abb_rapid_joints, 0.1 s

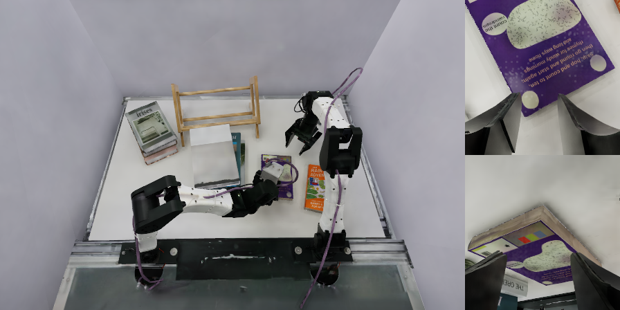R joints 2 131 114 -77 -5 42, 400 -257 75, -7 8 -99, -65 -76 -1, 57. L joints -73 107 62 7 -31 -25, 215 -124 89, 70 -49 -52, -55 -83 4, 36. Camera -171 8 956, 52 0 -85, -1 -100 0
T_ROB_R: MoveAbsJ [2.1,130.9,113.8,-77.0,-4.9,41.6], vmax, fine, tool0;
T_ROB_R: g_MoveTo 57.4;
T_ROB_L: MoveAbsJ [-72.9,106.9,62.4,6.9,-31.4,-24.5], vmax, fine, tool0;
T_ROB_L: g_MoveTo 36.0;

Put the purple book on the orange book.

T_ROB_R: MoveAbsJ [1.2,133.5,114.2,-75.9,-4.0,41.4], vmax, fine, tool0;
T_ROB_R: g_MoveTo 58.2;
T_ROB_L: MoveAbsJ [-73.8,106.8,60.0,3.3,-31.9,-26.5], vmax, fine, tool0;
T_ROB_L: g_MoveTo 35.6;
